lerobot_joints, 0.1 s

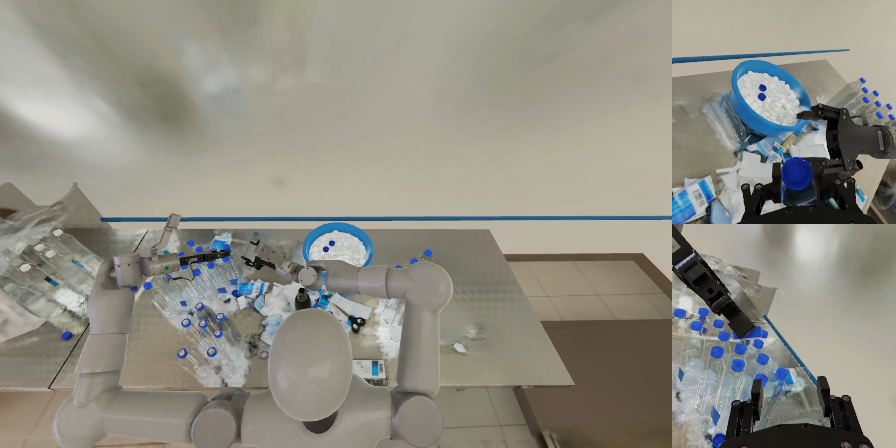R joints 123 8 -119 -95 102 -12 -18, 476 249 351, 50 86 -9, 81 -44 38, 51. L joints 54 97 -75 -83 -99 62 -46, 453 330 373, 51 -77 -37, -54 -63 55, 28. Camera -119 -23 1115, 69 -3 -72, -2 -100 2
{"right_j1.pos": 122.6, "right_j2.pos": 8.2, "right_j3.pos": -119.1, "right_j4.pos": -94.7, "right_j5.pos": 101.9, "right_j6.pos": -12.4, "right_j7.pos": -17.8, "right_grip.pos": 72, "left_j1.pos": 54.1, "left_j2.pos": 96.7, "left_j3.pos": -74.9, "left_j4.pos": -82.9, "left_j5.pos": -99.0, "left_j6.pos": 62.0, "left_j7.pos": -46.0, "left_grip.pos": 40}

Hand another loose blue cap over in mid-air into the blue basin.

{"right_j1.pos": 124.3, "right_j2.pos": 6.1, "right_j3.pos": -117.2, "right_j4.pos": -93.3, "right_j5.pos": 101.1, "right_j6.pos": -12.2, "right_j7.pos": -15.8, "right_grip.pos": 72, "left_j1.pos": 53.6, "left_j2.pos": 98.9, "left_j3.pos": -75.9, "left_j4.pos": -82.7, "left_j5.pos": -105.8, "left_j6.pos": 62.3, "left_j7.pos": -41.9, "left_grip.pos": 25}
